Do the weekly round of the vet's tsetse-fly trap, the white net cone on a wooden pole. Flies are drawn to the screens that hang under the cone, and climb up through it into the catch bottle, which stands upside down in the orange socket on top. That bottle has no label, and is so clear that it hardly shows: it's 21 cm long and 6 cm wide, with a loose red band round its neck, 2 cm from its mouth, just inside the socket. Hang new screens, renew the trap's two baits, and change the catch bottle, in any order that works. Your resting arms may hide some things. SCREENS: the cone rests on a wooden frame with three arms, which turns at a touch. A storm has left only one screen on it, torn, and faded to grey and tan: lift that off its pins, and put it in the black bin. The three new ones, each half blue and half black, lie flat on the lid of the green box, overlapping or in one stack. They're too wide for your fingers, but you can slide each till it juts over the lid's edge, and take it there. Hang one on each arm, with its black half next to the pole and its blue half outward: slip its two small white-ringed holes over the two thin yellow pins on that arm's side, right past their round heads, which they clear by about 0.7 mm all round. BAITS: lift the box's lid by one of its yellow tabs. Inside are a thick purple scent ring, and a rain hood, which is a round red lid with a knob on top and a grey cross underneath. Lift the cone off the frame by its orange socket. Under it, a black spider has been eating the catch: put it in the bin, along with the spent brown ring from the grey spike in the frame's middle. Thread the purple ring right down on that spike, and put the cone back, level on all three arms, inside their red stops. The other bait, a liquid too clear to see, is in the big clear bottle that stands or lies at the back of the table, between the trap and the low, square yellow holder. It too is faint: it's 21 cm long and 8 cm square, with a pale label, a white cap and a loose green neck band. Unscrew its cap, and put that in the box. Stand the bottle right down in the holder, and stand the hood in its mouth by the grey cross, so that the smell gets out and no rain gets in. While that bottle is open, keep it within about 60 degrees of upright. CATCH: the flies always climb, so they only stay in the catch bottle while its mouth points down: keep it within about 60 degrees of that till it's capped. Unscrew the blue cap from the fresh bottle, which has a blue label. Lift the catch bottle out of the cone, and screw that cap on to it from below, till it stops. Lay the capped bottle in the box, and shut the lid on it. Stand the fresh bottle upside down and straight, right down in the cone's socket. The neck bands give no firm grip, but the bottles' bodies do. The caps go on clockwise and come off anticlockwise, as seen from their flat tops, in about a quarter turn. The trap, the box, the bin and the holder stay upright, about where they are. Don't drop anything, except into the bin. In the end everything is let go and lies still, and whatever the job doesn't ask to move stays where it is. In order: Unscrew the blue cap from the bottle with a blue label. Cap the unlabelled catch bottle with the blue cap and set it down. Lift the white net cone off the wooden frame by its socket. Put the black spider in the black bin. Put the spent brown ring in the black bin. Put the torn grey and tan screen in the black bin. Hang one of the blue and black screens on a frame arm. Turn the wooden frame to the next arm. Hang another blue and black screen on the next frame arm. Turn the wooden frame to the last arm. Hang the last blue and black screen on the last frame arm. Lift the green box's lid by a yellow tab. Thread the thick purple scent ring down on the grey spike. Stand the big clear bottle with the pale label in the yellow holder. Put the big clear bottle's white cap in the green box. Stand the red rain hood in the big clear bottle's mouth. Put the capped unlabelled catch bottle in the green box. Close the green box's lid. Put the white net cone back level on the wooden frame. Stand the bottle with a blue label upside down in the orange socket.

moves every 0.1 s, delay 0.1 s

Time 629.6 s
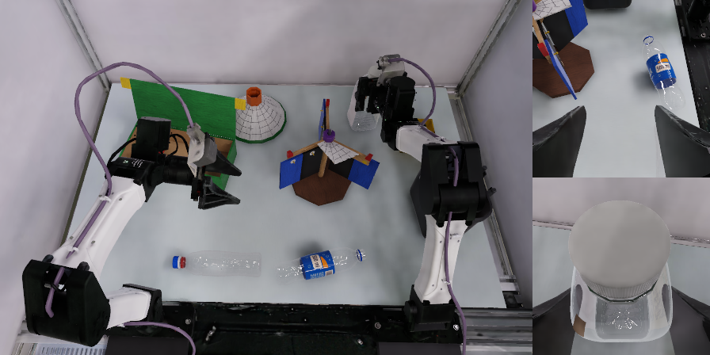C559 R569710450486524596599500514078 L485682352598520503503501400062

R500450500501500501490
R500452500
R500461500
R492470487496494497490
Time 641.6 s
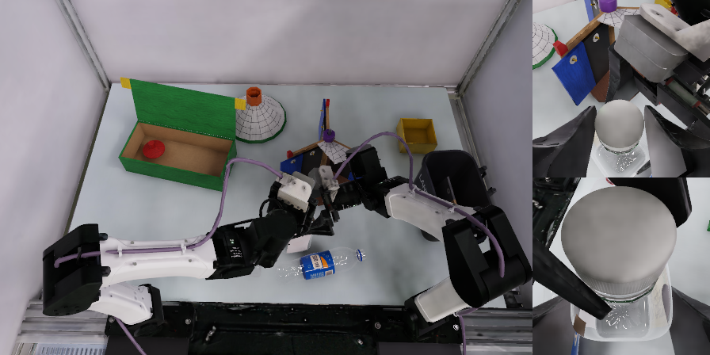C559 R514710347404523481481501598078 L521687352545517588589502454042

L498494501
L499498502
L499499503
L499499503
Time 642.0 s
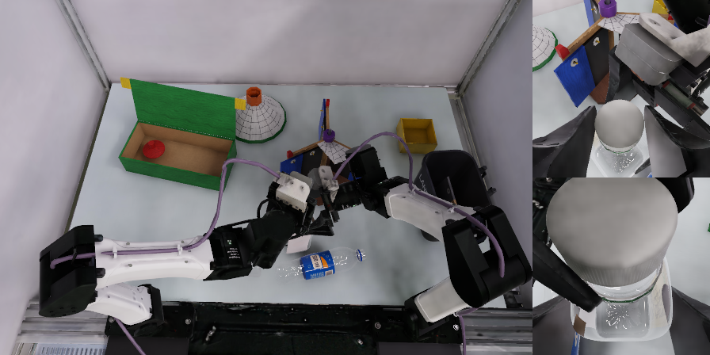C559 R514710347404523481481501598078 L521685351545516588589501455042

L500500502
hold
hold
L500502501
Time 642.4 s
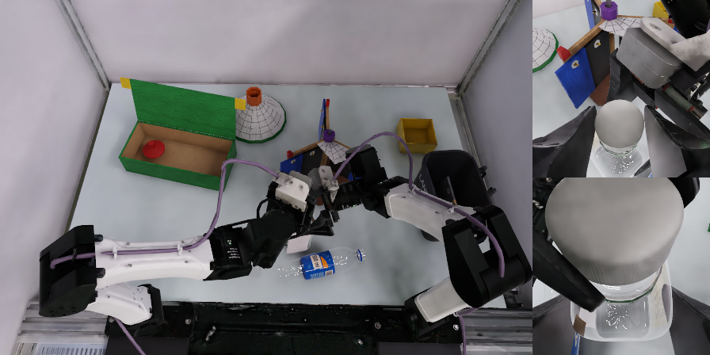C559 R514710347404523481481501598078 L521685352544515588589500455042

L500502501
L500503500
L500503500
L489504496498502503490
L476505493497504505490
L470505500496505507490
L467508508494505509490
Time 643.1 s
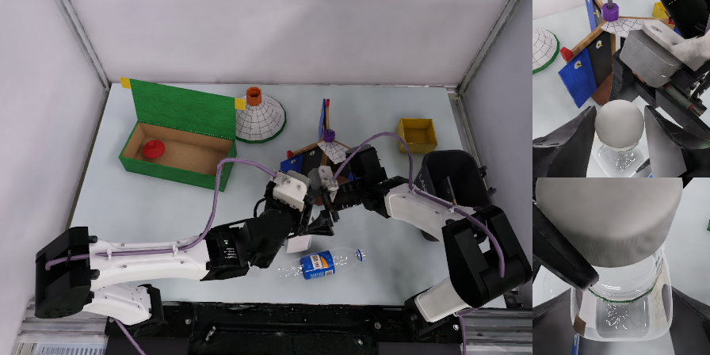C559 R514710347404523482481500598078 L518683351545515588589500454042

L473517520491505512490
L479526523488507514490
L482528526487510514490
L482523529486511511490
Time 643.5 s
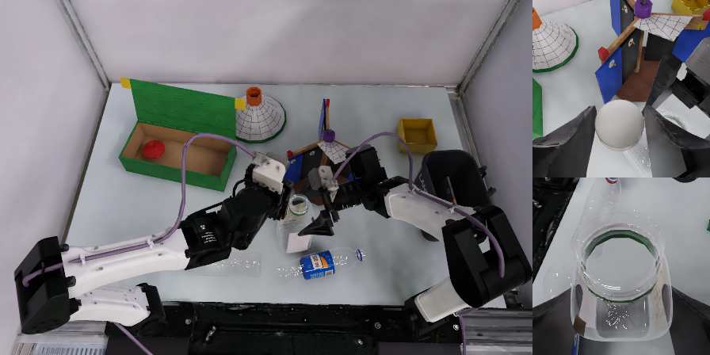C559 R514710347404523482481500598078 L508683360543522588589503455042

L476527536485511510490
L470533541483510510490
L464539543481510508490
L462541542480510506490
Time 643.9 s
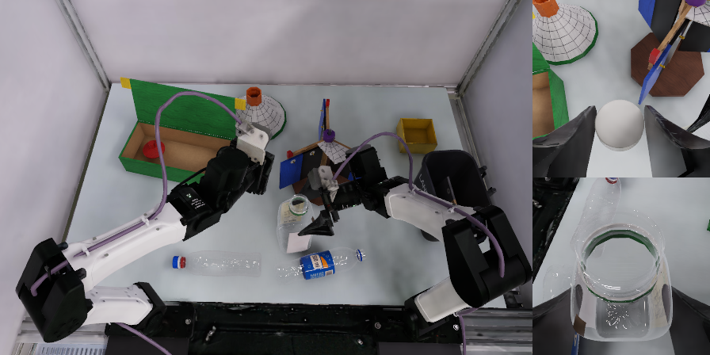C559 R514710347404523482481500598078 L496689376540536584589506455042

L460542539479510502490
L459541537479510499490
L456537539481508495490
L453533541483506492490
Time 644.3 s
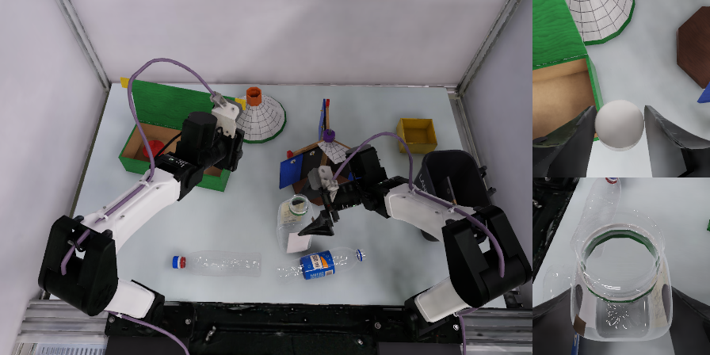C559 R514710347404523482481500598078 L478702393537553576590501456042

L461532536487504491490
L469532529491504491490
L490536516494505493490
L504536512498506494490
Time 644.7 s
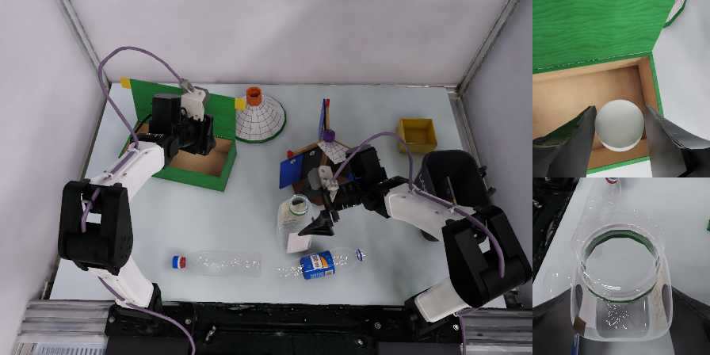C559 R514710347404523482481500598078 L461714407536561570592491461042

L514537508500506495490
L517542504499506496490
L516541499498505496490
L515537496498505496490
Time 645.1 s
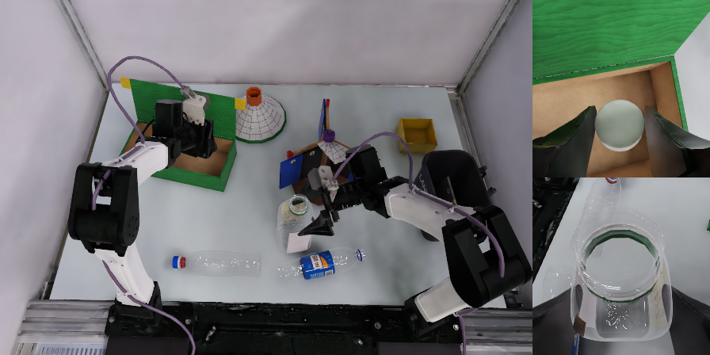C559 R514710347404523482481500598078 L461725411538562569591489460042

L513529495498505496490
L511525494498504496490
L511518493497504496490
L510515490497504497490
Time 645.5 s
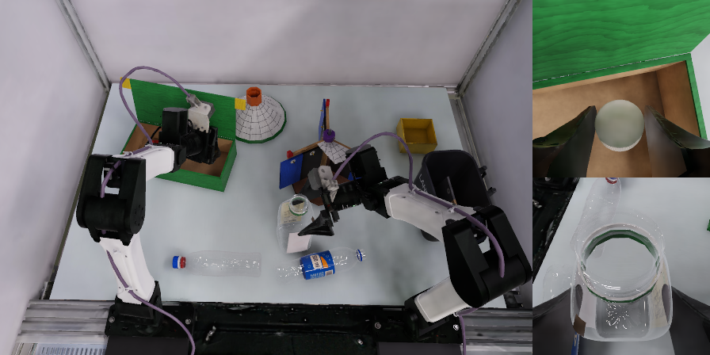C559 R514710347404523482481500598078 L462732413539562568590488459042

L510510489497504497490
L509509489497504497490
L509510488496504497490
L508510488496503497490
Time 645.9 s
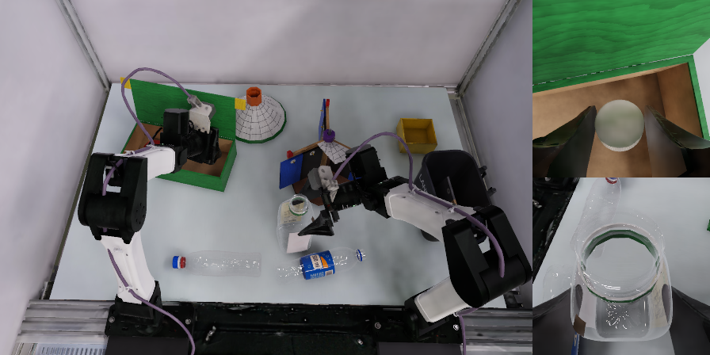C559 R514710347404523482481500598078 L463733413539561568590488459042

L507509489496503497490
L506507492497502498490
L503503496
L502501498
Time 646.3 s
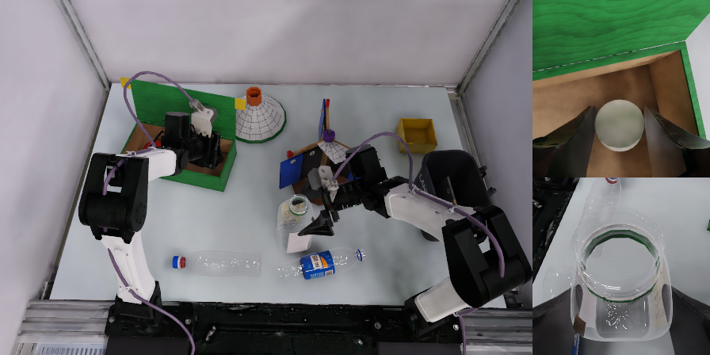C559 R514710347404523482481500598078 L465735410542563566589486456042

hold
hold
hold
L499500500500499500514
L499500500500500500514
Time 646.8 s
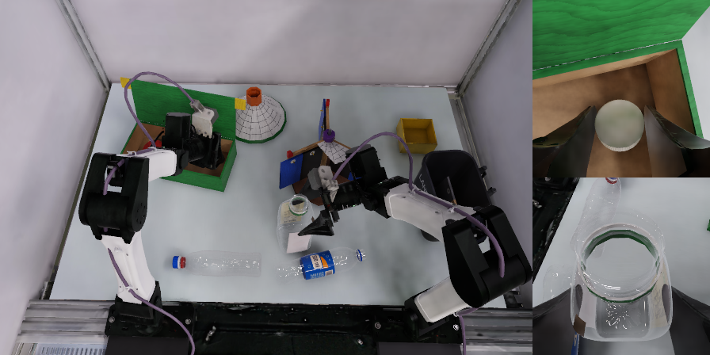C559 R514710347404523482481500598078 L465735410543563565589485456042

L499500500500500500514
hold
hold
hold
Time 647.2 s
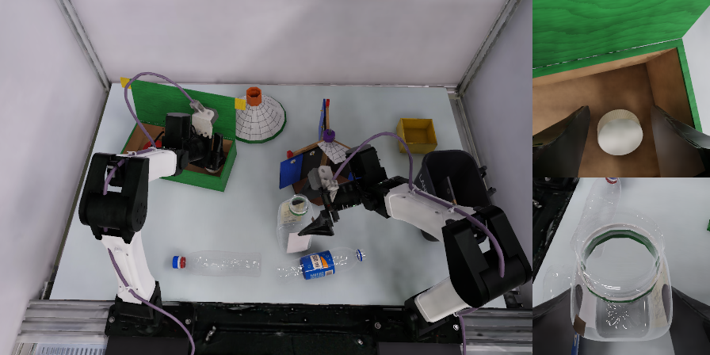C559 R514710347404523482481500598078 L465735410543563565589485456054

hold
hold
hold
L496492494498500500500
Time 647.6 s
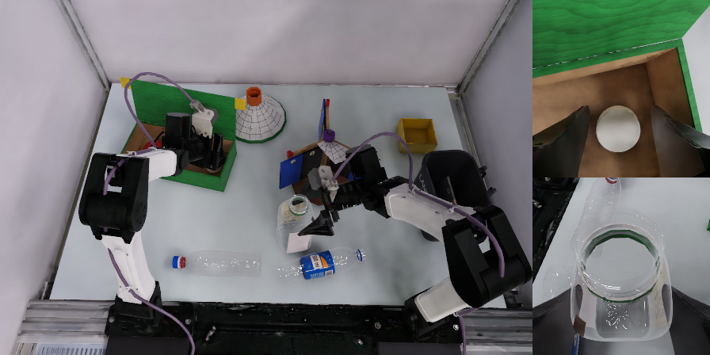C559 R514710347404523482481500598078 L465735410543563565589485456054

L494485488495500500500
L492469486496500500500
L492451489499500500500
L491442497504499500500
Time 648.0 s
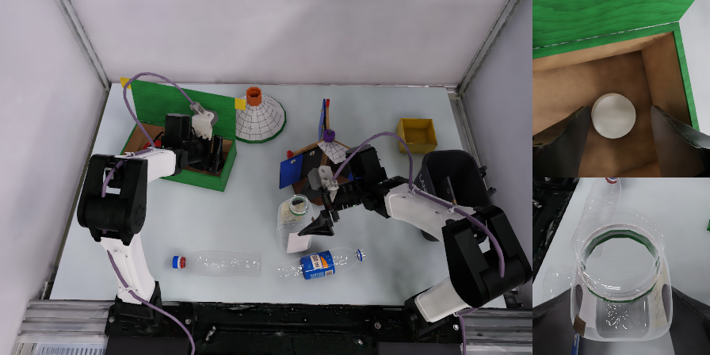C559 R514710347404523482481500598078 L465734406543566561588482457054

L492442503507499500500
L494459504505500500500
L495476502
L481483508503494502500
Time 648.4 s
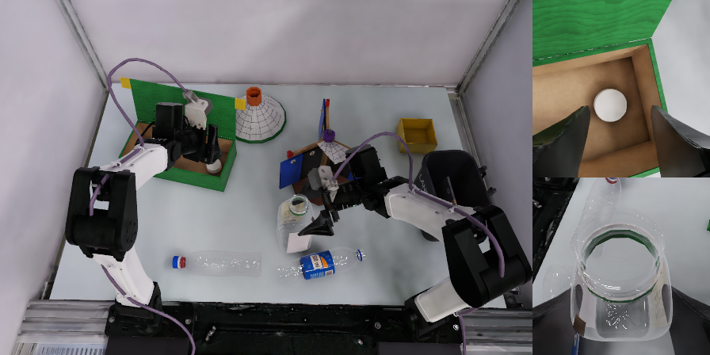C559 R514710347404523482481500598078 L464722406543563564589483457054

L467482516505488503500
L447479522506482505493
L433477525507477507493
L423474525506474510489
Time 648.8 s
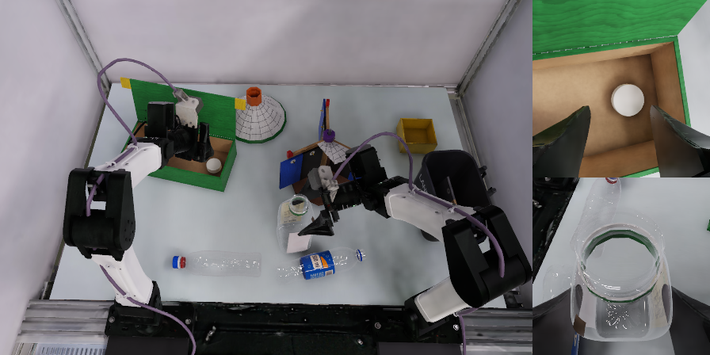C559 R514710347404523482481500598078 L455722408537564567592485464051

L419472523505472512494
L420474518503469512490
L421481511501467512494
L436491503498471510495
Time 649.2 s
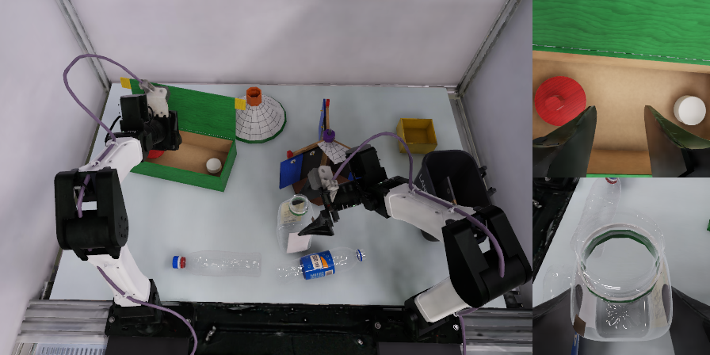C559 R514710347404523482481500598078 L434719415513564576599494489040

L450496499497475508500
L468496500498482506500
L479495501499488504500
L485494502500492503500
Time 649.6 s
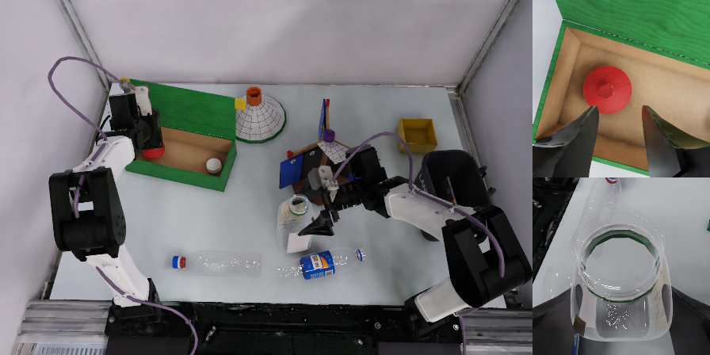C559 R514710347404523482481500598078 L422719415495566575600499508037

L488493503500494502500
L489493503500495502500
L489492503500495502500
L490493503501496502500
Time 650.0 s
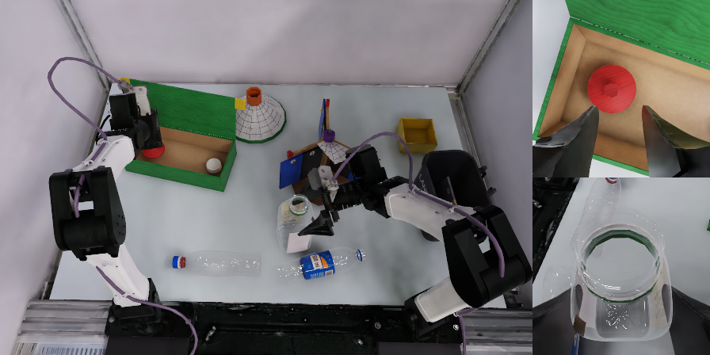C559 R514710347404523482481500598078 L421719415492566574599500511037

L493495501500497502500
L497499500
hold
hold
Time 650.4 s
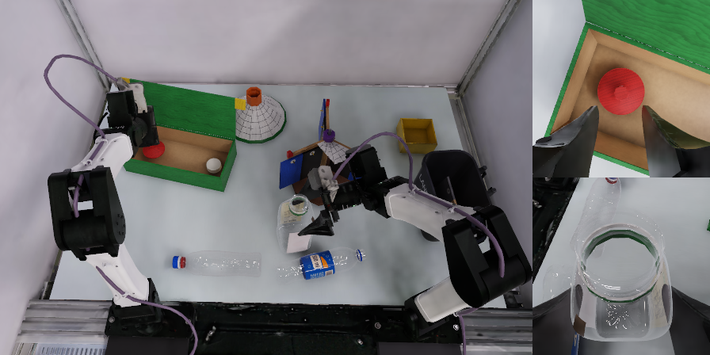C559 R514710347404523482481500598078 L419718416488566574599502514037

hold
L502501500
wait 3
L501510506502501500500
L500520512
L499526514
L500528513
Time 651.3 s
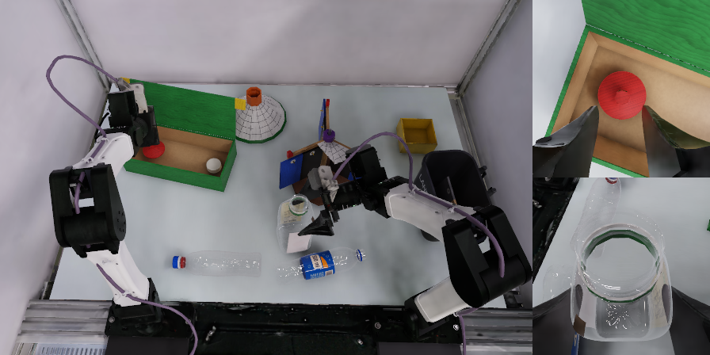C559 R514710347404523482481500598078 L418721417488566574599502514037

L500524509
L500523507502501500500
L501517503
L501513500
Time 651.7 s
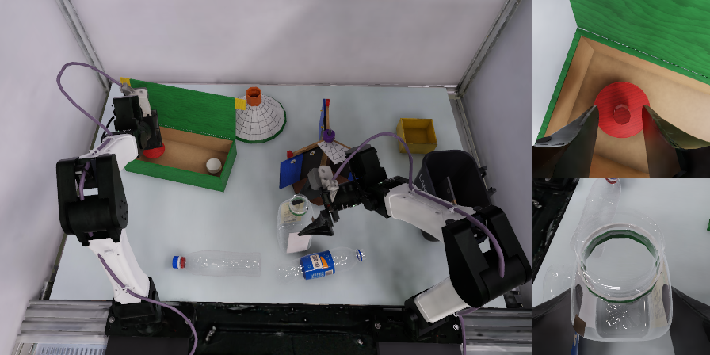C559 R514710347404523482481500598077 L418728421488566574599502514037

L502507498
L502504498
L502505497
L502506496
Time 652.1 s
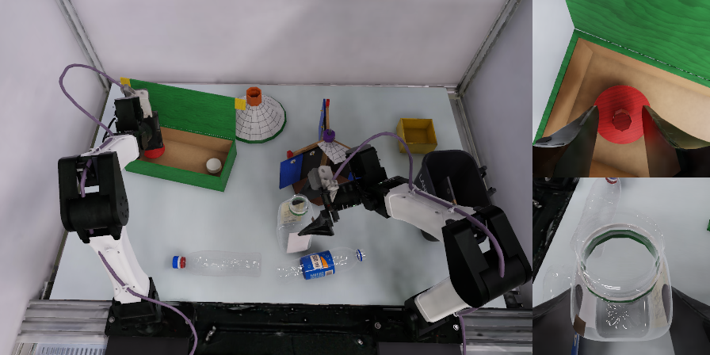C559 R514710347404523482481500598077 L418729421488566574599502514037

L502505496
L501502498
hold
L500497501
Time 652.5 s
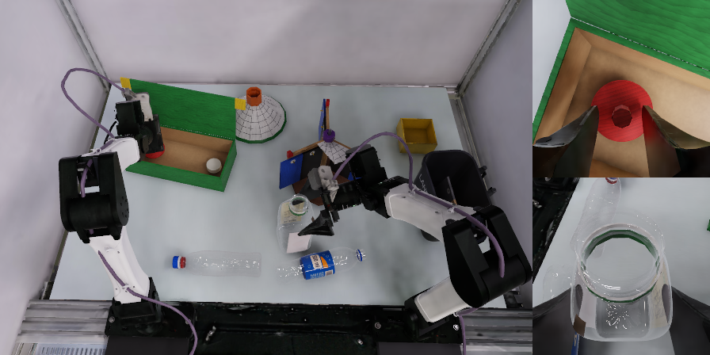C559 R514710347404523482481500598077 L418731420488567574599502514037

L500498500
hold
hold
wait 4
L501498500500500500463
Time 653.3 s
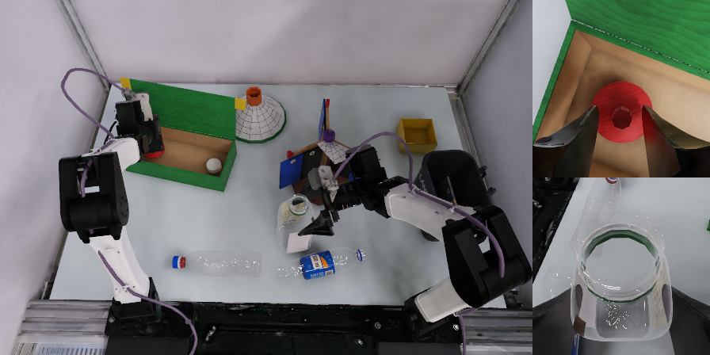C559 R514710347404523482481500598077 L418731420488566574599502514037

L500498500500500500463
L500498500500500500477
L500498500500500500484
L500498500500500500484
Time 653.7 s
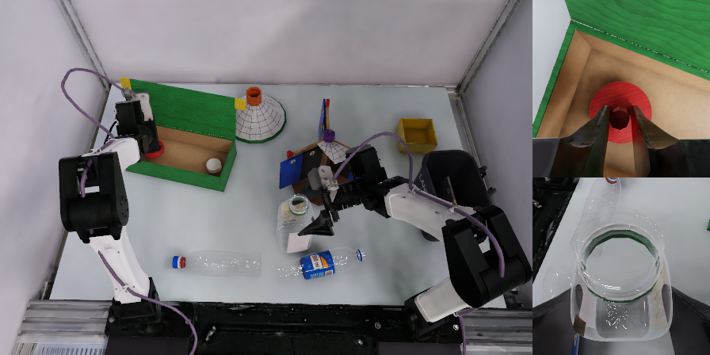C559 R514710347404523482481500598077 L418731420488566574599502514017

L500498500500500500484
hold
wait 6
L500498501
L500498502
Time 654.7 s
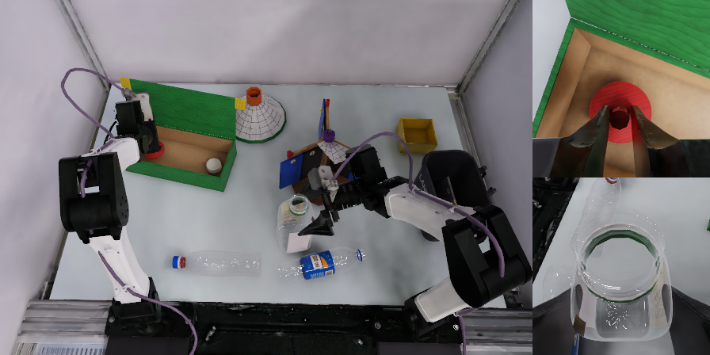C559 R514710347404523482481500598077 L418731420488567574599502514017

L500498502
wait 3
L501488495497500499490
L502477489494500499490
L502455492496500499490
L501438498
L500437503502500500490
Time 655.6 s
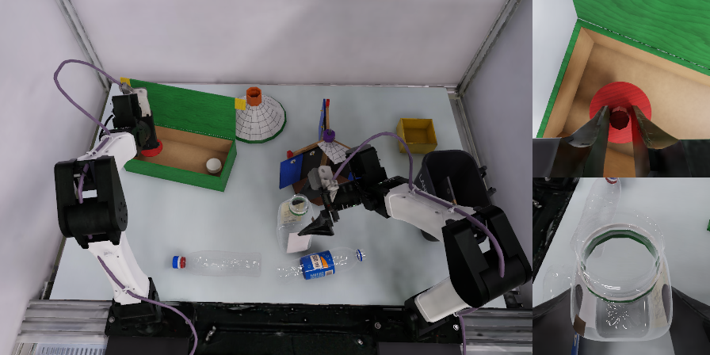C559 R514710347404523482481500598077 L418723419488568572599502514017

L500445504502500500490
L501473498
L502494496497500499490
L520504491494507499490
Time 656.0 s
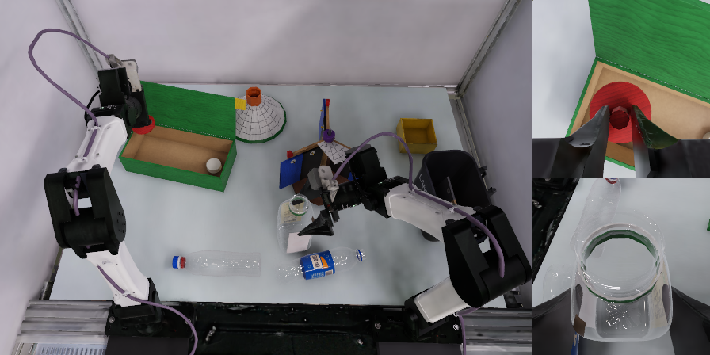C559 R514710347404523482481500598077 L418704422488563576599502514017

L538503489493514499490
L558494487494521500490
L572485487496526500490
L577478484498528500490
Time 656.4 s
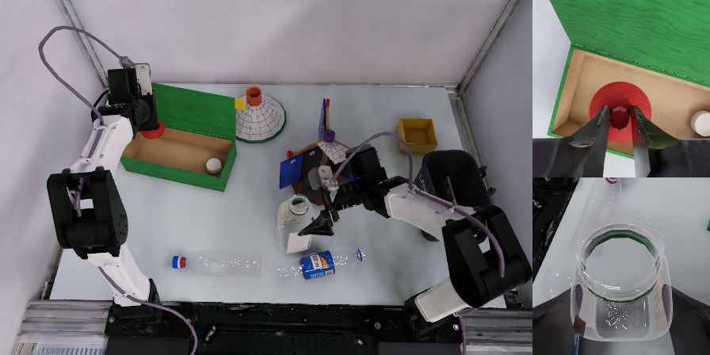C559 R514710347404523482481500598077 L428705418497568573600502502017

L575475481499528500490
L575477473498529500490
L576478468497530500490
L576479461497532500490
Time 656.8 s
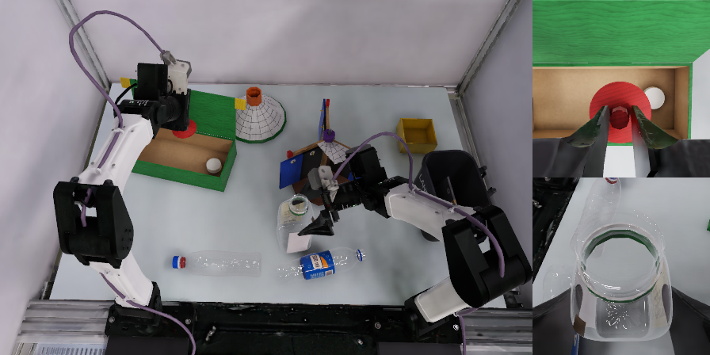C559 R514710347404523482481500598077 L451697411518568571596503474017

L575479456497532500490
L571480450498533500490
L568479446498533500490
L563479441498533500490
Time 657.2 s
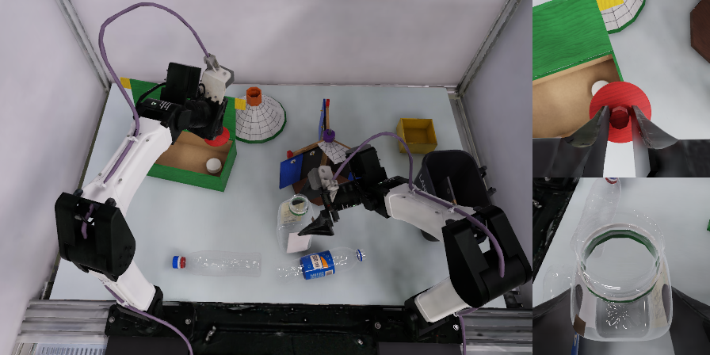C559 R514710347404523482481500598077 L474689397539569561583502444017

L560479438498533500490
L554480432498533500490
L550481429497534500490
L544481426498533500490
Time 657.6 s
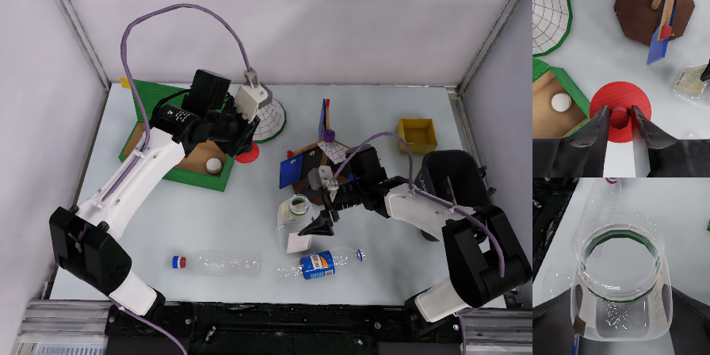C559 R514710347404523482481500598077 L492681378558568546560503420017

L540480426498533499490
L534482433499529499490
L530483441499525498490
L527492460499517499490
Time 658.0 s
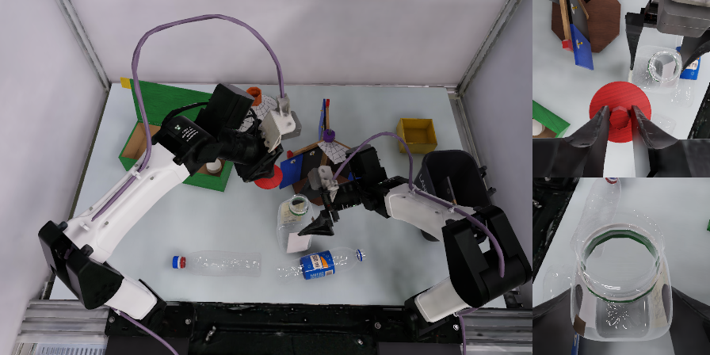C559 R514710347404523482481500598077 L504673356570566526532504405017

L526500475498512500490
L525508490498507500490
L526512499498504501490
L528517503497502502490
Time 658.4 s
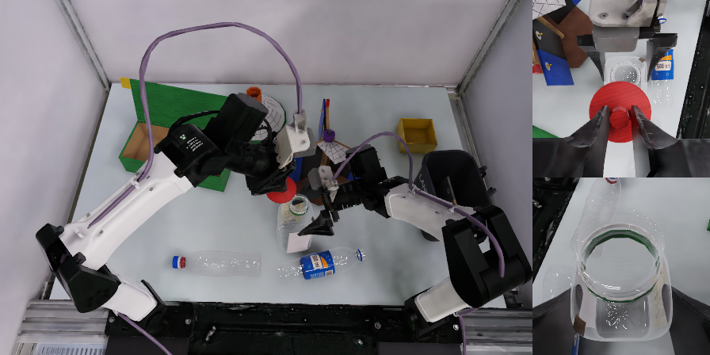C559 R514710347404523482481500598077 L510671347574565518520505402017

L530518505497502502490
L524513506
L516508507
L511505507
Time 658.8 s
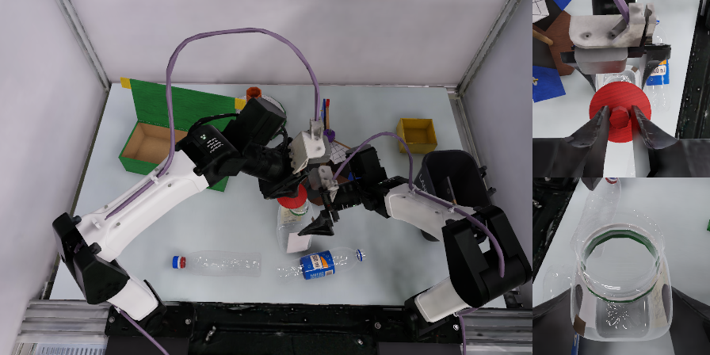C559 R514710347404523482481500598077 L515675346573567514516503401017

L509504507
L509505507
L509505506
L508505505
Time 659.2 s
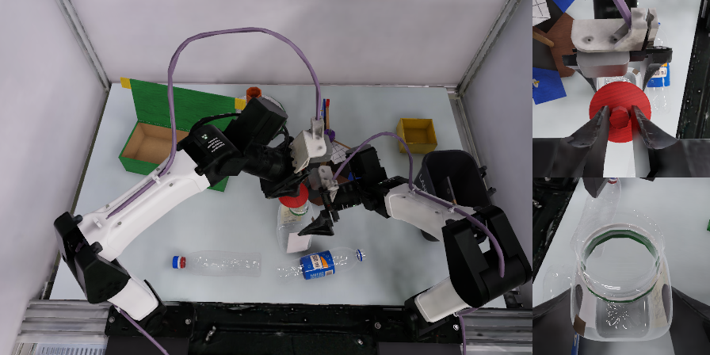C559 R514710347404523482481500598077 L516674346573566514517503401017

L505504504
L502502502
hold
hold
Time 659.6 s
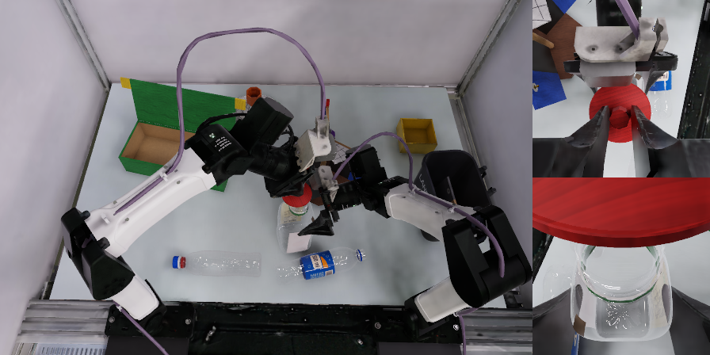C559 R514710347404523482481500598077 L518676347573567515518502402017

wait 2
L502501501501500499490
L505503501502501499490
L506506500
L506511497501502501490
L503513497
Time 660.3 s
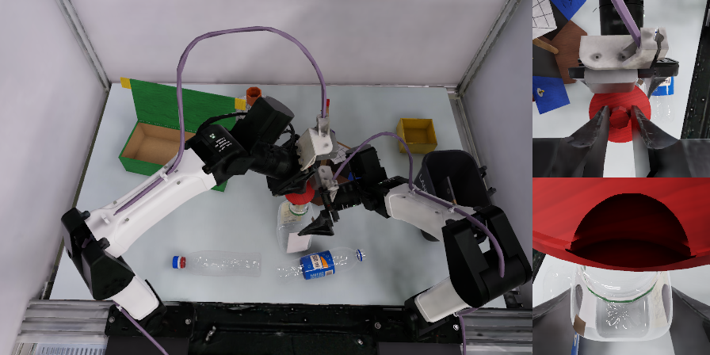C559 R514710347404523482481500598077 L519675348575565516517504402017

L501514497
L498515498499501503490
L498515498499501503490
L498515497498501503490
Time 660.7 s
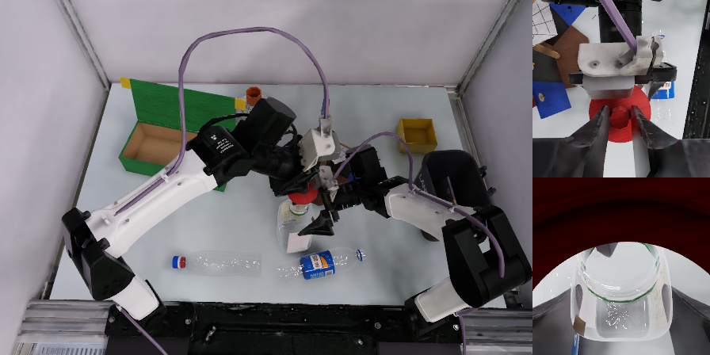C559 R514710347404523482481500598077 L520674348575564516517505402017

L498514497498501503490
L498511497
L499507498
L499504499
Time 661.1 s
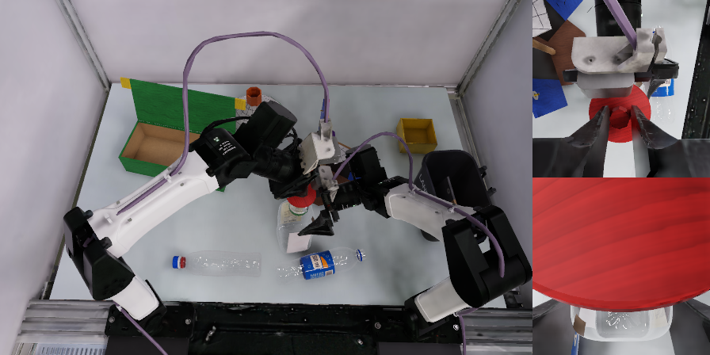C559 R514710347404523482481500598077 L520677348574566515517504401017

L500502499
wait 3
L501502501
L502504501501500499490
L501508501
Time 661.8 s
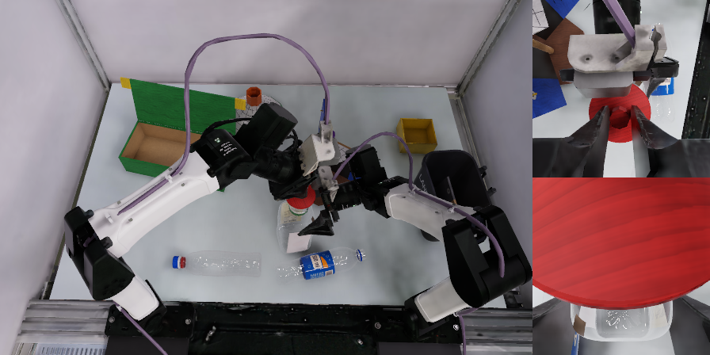C559 R514710347404523482481500598077 L520678347574566515516504401017

L499510500500499499490
L499504500
L499496500
L499492500
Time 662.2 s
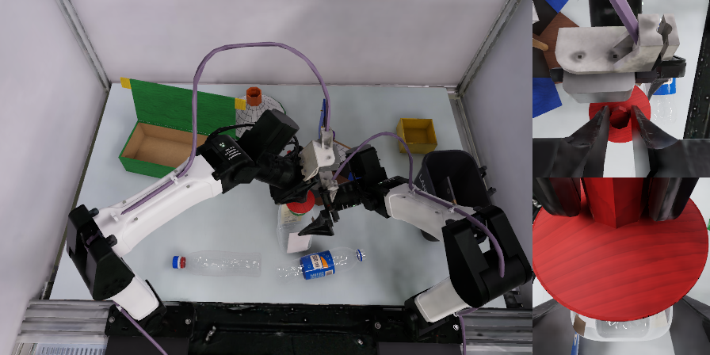C559 R514710347405524482482501598077 L520683347573567514516503401017

L499492500
L499492500
L499492500
L499492500
L499493500
L499495500
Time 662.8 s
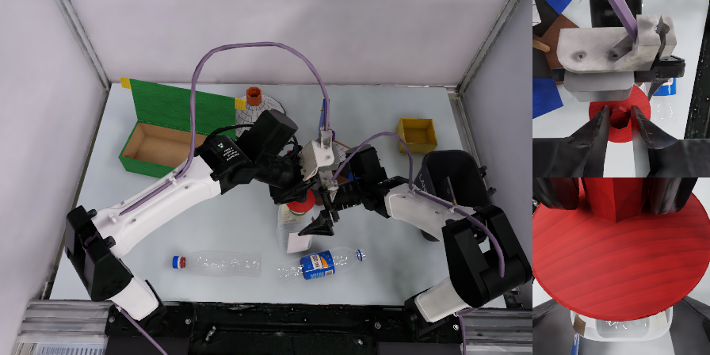C559 R514710347405524482482501598077 L520682347574566515516504401017

L499498500
hold
hold
hold
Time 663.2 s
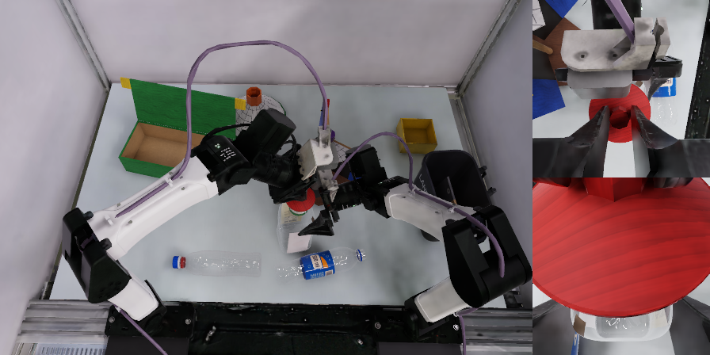C559 R514710347405524482482501598077 L520681347574565515516505401017

hold
L500503501
L500506501
L500505501499500501519
L500503500499500500519
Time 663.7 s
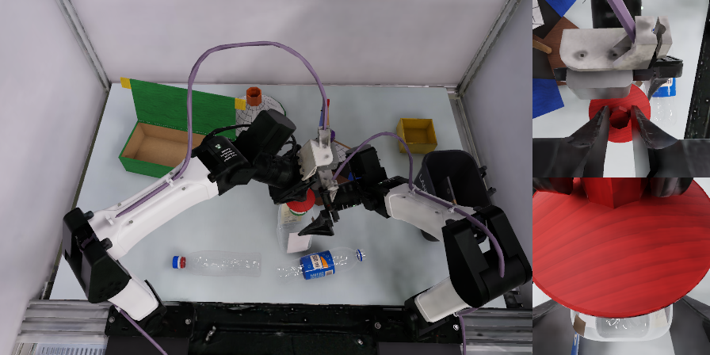C559 R514710347405524482482501598077 L520682347574565515517504401017

L500500500499500500517
hold
hold
hold
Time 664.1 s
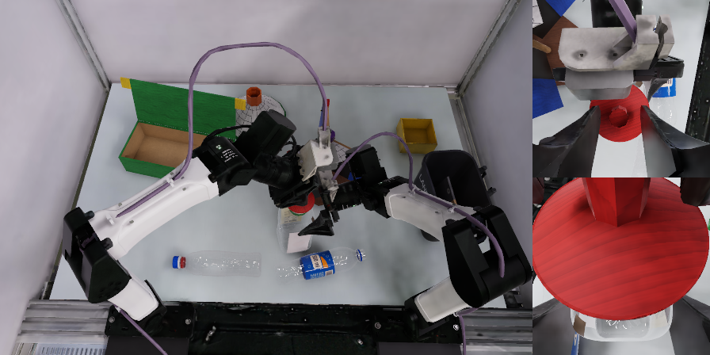C559 R514710347404524482482501598077 L520682347574565515517504401034

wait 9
L485498495499501501500
L470495492499502502500
L456493493502502504500
L448492493505502505500
